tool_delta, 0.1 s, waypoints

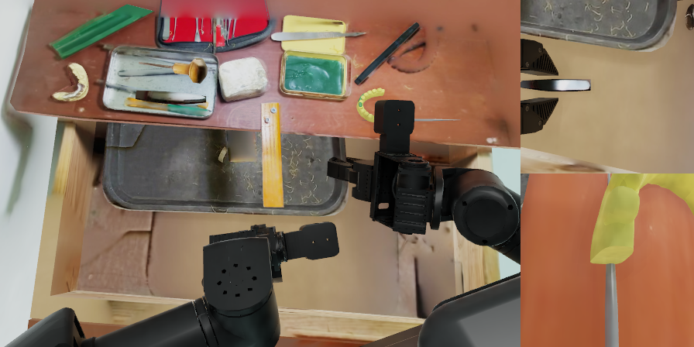R 194 1022 98, -23 94 24, 97 23 5, 17. L 56 1019 -47, 7 100 1, 13 0 -99, 28. Camera 1056, 5 100 8, 100 -5 0

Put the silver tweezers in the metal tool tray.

R501498499502500500483 L500499501500500500499
